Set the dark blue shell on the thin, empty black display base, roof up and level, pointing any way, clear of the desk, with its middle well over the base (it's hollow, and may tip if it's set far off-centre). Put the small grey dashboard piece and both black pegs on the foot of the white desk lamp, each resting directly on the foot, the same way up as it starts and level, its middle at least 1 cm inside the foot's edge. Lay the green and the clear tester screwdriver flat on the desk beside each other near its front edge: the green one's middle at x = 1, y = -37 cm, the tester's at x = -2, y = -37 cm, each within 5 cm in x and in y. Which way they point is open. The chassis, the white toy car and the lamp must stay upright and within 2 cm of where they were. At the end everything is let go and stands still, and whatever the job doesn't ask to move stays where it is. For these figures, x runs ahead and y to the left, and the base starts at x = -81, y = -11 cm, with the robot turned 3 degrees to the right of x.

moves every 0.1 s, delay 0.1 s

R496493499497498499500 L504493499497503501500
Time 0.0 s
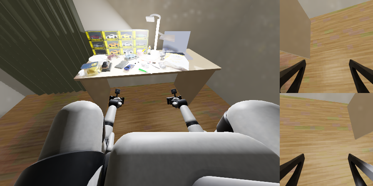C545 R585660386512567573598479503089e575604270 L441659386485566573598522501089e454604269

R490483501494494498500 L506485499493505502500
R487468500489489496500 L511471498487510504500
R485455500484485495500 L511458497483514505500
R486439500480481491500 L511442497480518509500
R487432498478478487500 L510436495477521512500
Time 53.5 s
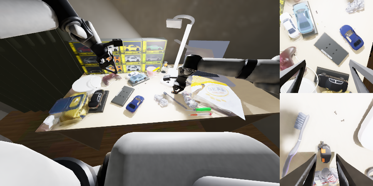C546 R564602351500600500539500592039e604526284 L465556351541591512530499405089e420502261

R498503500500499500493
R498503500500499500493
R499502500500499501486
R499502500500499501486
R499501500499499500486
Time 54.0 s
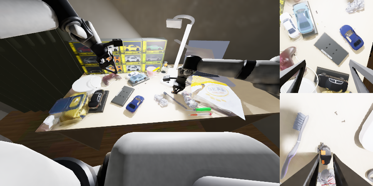C546 R564603351499600500538500592023e604526284 L465556351541591512530499405089e420502261

R498500500500499500489
R500492497500500500489
R498484493499500501493
R498477495499500501493
R499475497499500500493
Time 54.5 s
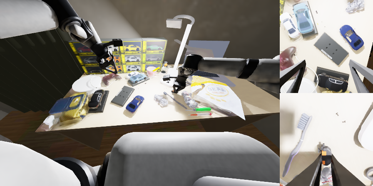C546 R563600351499600501537500593018e604524283 L465556351541591512530499405089e420502261

R499485498
R498495497
R499501496
R499501496
R499501497
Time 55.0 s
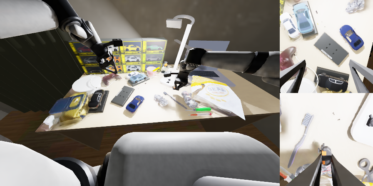C546 R564594352500600502537498593018e603520283 L465556351541591512530499405089e420502261

R498501496
R498501496
R499501496
R499501496
R498501496
R498501496
R498501496
R498502496
R497495502498501501490
R496487508
R490484525499503501490
R482484540501503500490
R476492550500502501490
R472495555500501501490
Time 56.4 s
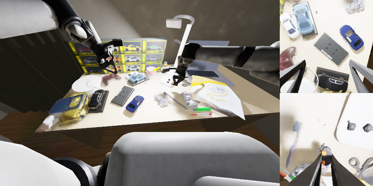C546 R562590362500600500543500590018e596520290 L465556351541591512530499405089e420502261

R472503552500501501490
R471508546499501502490
R477516531498501502490
R485523518498502501490
R489524505
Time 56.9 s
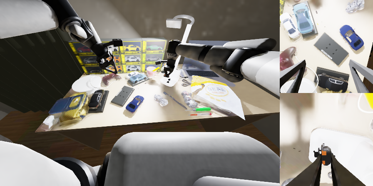C546 R554592386501600502547498588018e575525304 L465556351541591512530499405089e420502261

R495519500
R496509500
R497504501
R498500501501499501516
R498499501500500501516
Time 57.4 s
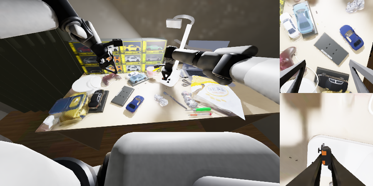C546 R552599386500600499548501588018e572529306 L465556351541591512530499405089e420502261

R497499500500500501513
R498500500
hold
R498500499
R497500499
R497500500
R497500500
hold
R498492498 L494501497500499501500
R498485496500498501500 L486501494
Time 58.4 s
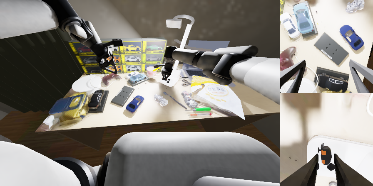C546 R552598387500600500548500588032e573528305 L465556351541591512530499405089e420502260

R492475491499489500540 L467499491500497502500
R490466488498481498540 L453498489499495503500
R476468475499474498540 L448497488499494504500
R464474463499472498523 L448497487499494504500
R458488456499472498512 L463499489499496502500
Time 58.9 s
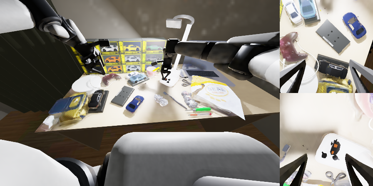C546 R545586379503600500521499598082e577521302 L447555347536592513536499407089e418501253

R459495456499474497500 L474500493
R457498454499474497500e501482490 L488501496
R456497455500473497500e497482492 L495501498
R453495456501473498500 L498502498
R452496457502473498500 L499502499
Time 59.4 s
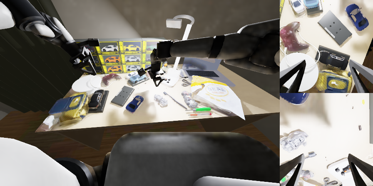C546 R522585356508600501473501596089e579512297 L439554345535593514538500408089e418501248

R453499455502473497500 L499502499
R451499453502472497500 L498501499
R451500453502473498500 L499501499
R453502454502475498500 L499501499
R463510463502476498500 L499501499
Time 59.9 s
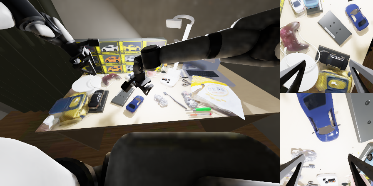C546 R499584334510599508434500575089e573509297 L439554345535593514538500408089e418501248

R472516472503475499500 L499502499
R487520487501484499500 L499502499
R497519497500492499500 L499502499
R500511503 L499501499
R500505499
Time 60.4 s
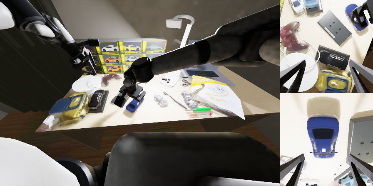C546 R490591326509599514415500553089e568510299 L439554345535593514538500408089e418501248

R498501499
R498500499
R498500499
R498500499
R498500499
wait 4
R502507500500502500500
R505513500500503500500
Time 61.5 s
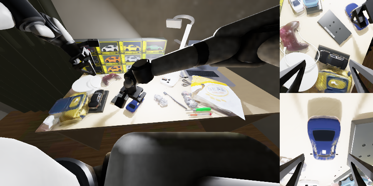C546 R490592326509599514415500553089e568510300 L439554344535593514538500408089e418501248

R505518499
R503519500
R500517500
R500515500
R501510500
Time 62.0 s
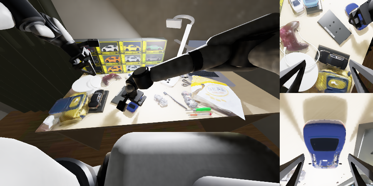C546 R491600325509599514416500554089e567514301 L439554344535593514538499408089e418501248

R501506500
R501503500500501500493
R500502500500501500493
R501501501500501500486
R501501500500500500486
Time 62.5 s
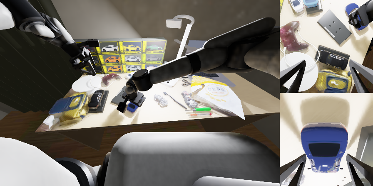C546 R491602325509599514416500555079e566515302 L439554344535593514538499408089e418501248

R501501500500500500486
R501500501500501500486
R502490498500501500493
R502481496500500500493
R502476496500500500493
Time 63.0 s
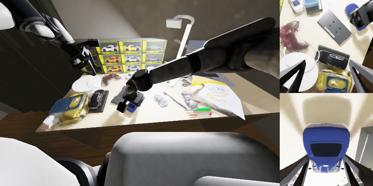C546 R491600324508599513416500554068e567515301 L439554344535593514538499408089e418501248

R503474501
R503485500
R502495499
R503499498
R503499498
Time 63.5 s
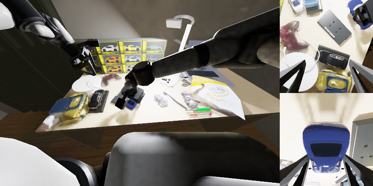C546 R491593325508599514416499555068e568511300 L439554344535593514538499408089e418501248

R503499497
R502500497
R502499498
R503499498
R503500498
R502500498
R502499498
R502499498
R503499498
R500493502499499499490
R498487507499497499490
R480483521500496500490
R466486532501496499490
R453495536500494499490
R448505533499492499490
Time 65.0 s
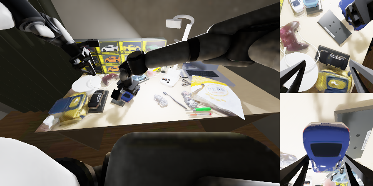C546 R482587335507599515413499550068e562512301 L439554344535593514538499408089e418501248

R462519525499493500490
R474527514499493500490
R486525503499495500490
R495520501
R499511498
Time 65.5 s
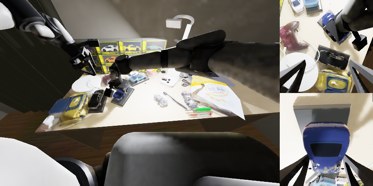C546 R468596345506599515409499541068e547521306 L439554344535593514538499408089e417501248

R499505500
R500501501500500500515
R500500501500500500515
R500499500500500500512
Re498496499
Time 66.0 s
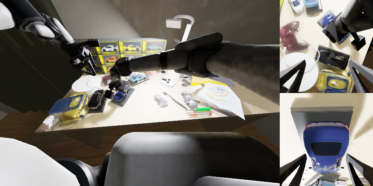C546 R468598345506599515409499540081e547522306 L439554344535593514538499408089e417501248

hold
hold
hold
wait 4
R501491498
R502482497
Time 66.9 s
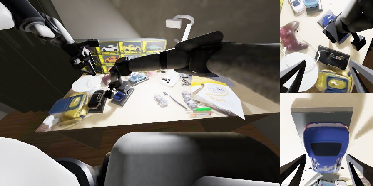C546 R468598345506599515408499540082e547521306 L439554344535593514538499408089e417501248

R502469497497503501500
R504459500493507502500
R513449502486512506500
R522444501481516510500
R539448504479519513500e544484492
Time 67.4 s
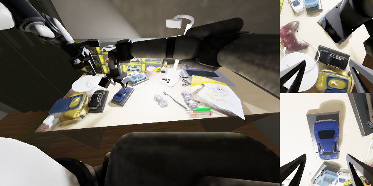C546 R468579343498600500413499550082e553515305 L438554344535593514538499408089e417501248

R552457504479520514500e552485488
R555469506483518512500
R550477507487515511500
R537490502491510507500
R527496500493506504500
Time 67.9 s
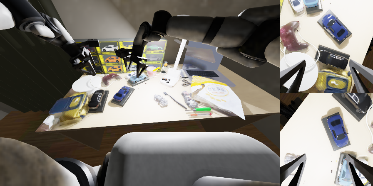C546 R490560345472593476431498573082e574510299 L439554344535593514538499408089e418501248

R512498499496502502500
R505499499e502496497
R502500497e500496498
R502501499
hold
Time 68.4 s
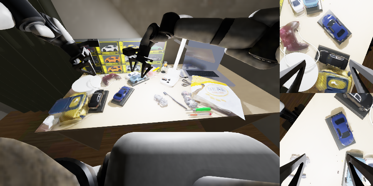C546 R494560344469591471433501574082e578511298 L439554344535593514538499408089e418501248

hold
hold
hold
hold
hold
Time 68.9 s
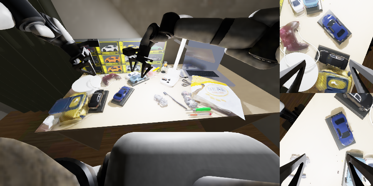C546 R494560344469591471433501574082e578511298 L439554344535593514538499408089e418501248

hold
hold
hold
hold
hold
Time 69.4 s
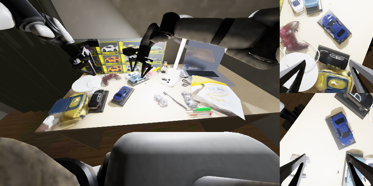C546 R494560344469591471433501575082e578511298 L439554344535593514538499408089e418501248

hold
hold
hold
hold
hold
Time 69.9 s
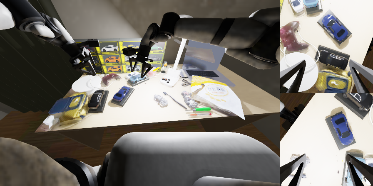C546 R494560344469591471433501575082e578511298 L439554344535593514538499408089e418501248

done
